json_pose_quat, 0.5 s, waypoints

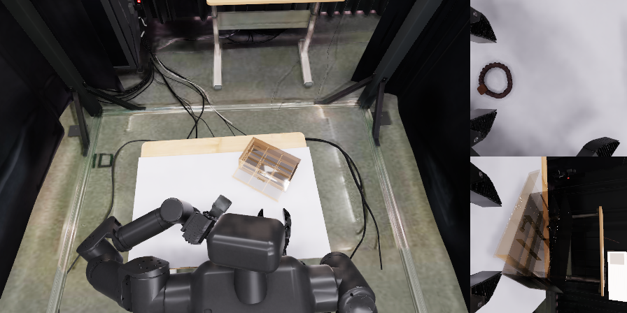R 310 -131 91, 96 -3 -27, -3 -100 0, 53. L 236 97 93, 19 -17 -97, -65 -76 1, 51. Camera -22 34 1206, 46 -2 -89, -5 -100 0
{"right": {"position": [0.310, -0.131, 0.091], "rotation": [0.008, 0.795, -0.012, 0.606], "gripper": 0.053}, "left": {"position": [0.236, 0.097, 0.093], "rotation": [0.048, 0.932, -0.340, 0.119], "gripper": 0.051}}

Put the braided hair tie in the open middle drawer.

{"right": {"position": [0.307, -0.123, 0.082], "rotation": [0.013, 0.795, -0.015, 0.606], "gripper": 0.052}, "left": {"position": [0.226, 0.088, 0.087], "rotation": [0.040, 0.927, -0.360, 0.093], "gripper": 0.050}}
